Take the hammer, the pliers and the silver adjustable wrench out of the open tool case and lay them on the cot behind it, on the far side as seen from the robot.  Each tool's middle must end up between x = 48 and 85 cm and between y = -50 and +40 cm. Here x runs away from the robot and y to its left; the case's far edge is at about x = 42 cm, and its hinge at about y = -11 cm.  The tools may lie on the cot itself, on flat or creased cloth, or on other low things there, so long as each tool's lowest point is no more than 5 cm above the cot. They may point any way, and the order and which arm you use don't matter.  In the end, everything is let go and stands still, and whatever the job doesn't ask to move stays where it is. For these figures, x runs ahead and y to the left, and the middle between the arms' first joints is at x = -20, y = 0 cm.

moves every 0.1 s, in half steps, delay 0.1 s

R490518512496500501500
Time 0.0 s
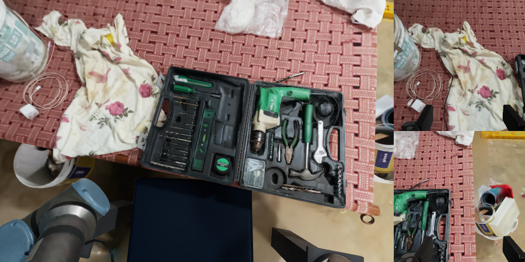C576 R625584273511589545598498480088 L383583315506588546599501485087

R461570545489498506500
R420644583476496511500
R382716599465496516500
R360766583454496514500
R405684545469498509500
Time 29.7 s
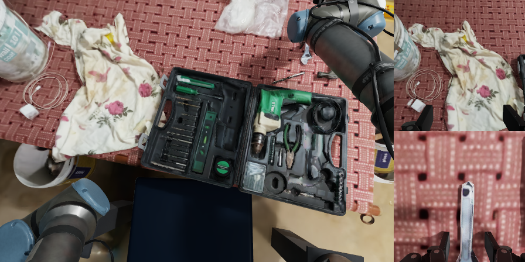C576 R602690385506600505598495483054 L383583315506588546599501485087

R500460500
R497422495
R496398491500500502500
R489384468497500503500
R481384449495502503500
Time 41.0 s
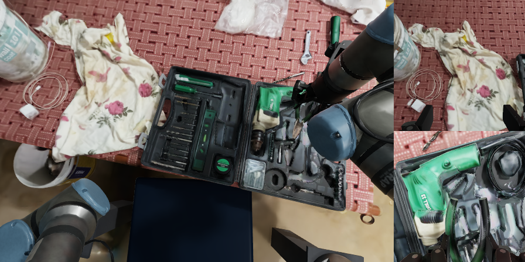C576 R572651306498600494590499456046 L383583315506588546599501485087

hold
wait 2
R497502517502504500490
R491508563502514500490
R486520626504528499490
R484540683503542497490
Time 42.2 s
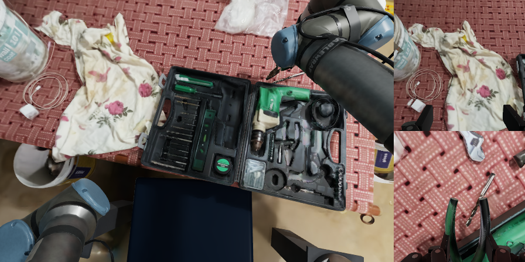C576 R571669359498600499563500422046 L383583315506588546599501485087

R519574590502524500490
R510534539502512500490
R504510509
hold
hold
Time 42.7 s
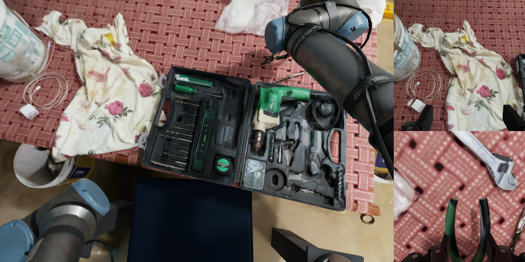C576 R574682375498600500551501414046 L383583315506588546599501485087

hold
R500512500
R500524500
R500534498
R500536498
R500536498
R500536500
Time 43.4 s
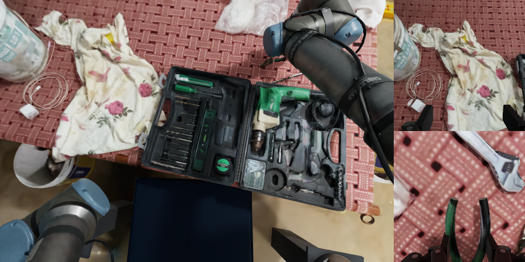C576 R574687375498600501550502414046 L383583315506588546599501485087

R500526498
R500518498
R500514498
R500514500
R500512500
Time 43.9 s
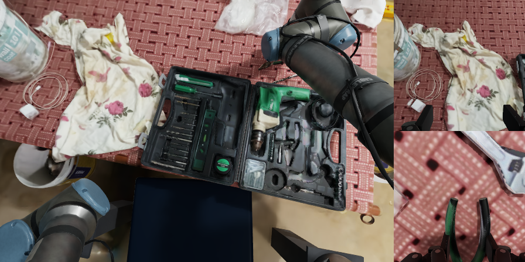C576 R574691375498600501550502414046 L383583315506588546599501485087

R500506498502500498522
R500502498502500500522
R500500498500500500522
R500496500500500500516
R500478500
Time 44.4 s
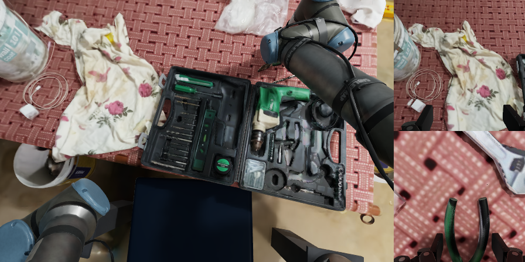C576 R574692375499600501550502414067 L383583315506588546599501485087

R500462500
R499424494
R498400490
R501384465500500500520
R503386446500500500520
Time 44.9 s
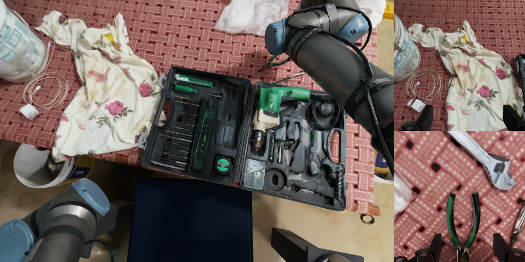C576 R574679373499600501550501414068 L383583315506588546599501485087

R507398429500500500520
R507412427500500500507
R504450452
R499478478
hold
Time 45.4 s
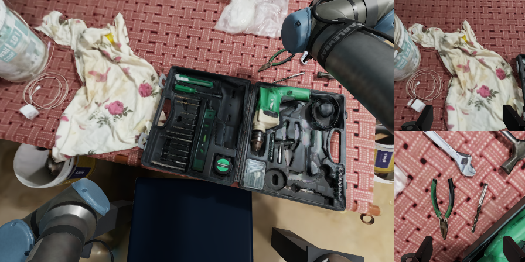C576 R575660360499600501550502413088 L383583315506588546599501485087

hold
hold
hold
hold
hold
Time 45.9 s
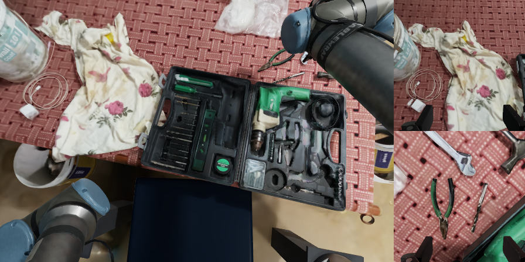C576 R575660360499600501550502414088 L383583315506588546599501485087

hold
hold
hold
hold
hold
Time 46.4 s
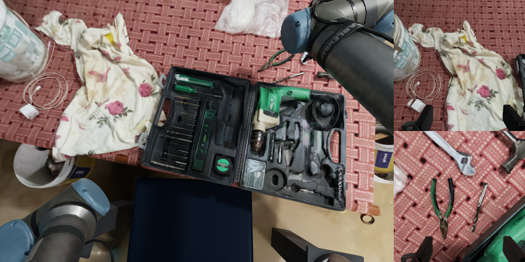C576 R575660360499600501550501414088 L383583315506588546599501485087

hold
hold
hold
hold
hold
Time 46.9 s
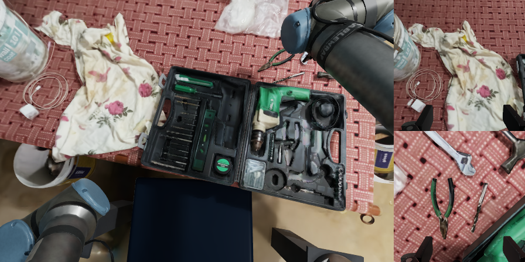C576 R575660360499600501550501414088 L383583315506588546599501485087

done
